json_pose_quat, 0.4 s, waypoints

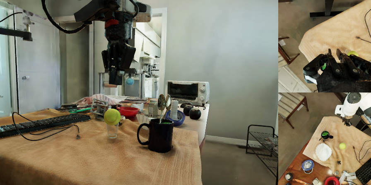R 430 0 234, -6 -3 -100, 3 100 -3, 25. Camera 168 -389 252, 67 74 -10, 74 -67 4
{"arm": {"position": [0.430, 0.000, 0.234], "rotation": [0.029, -0.017, -0.999, 0.014], "gripper": 0.025}}

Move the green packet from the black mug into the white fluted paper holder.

{"arm": {"position": [0.599, -0.031, 0.185], "rotation": [0.005, -0.166, -0.986, 0.032]}}
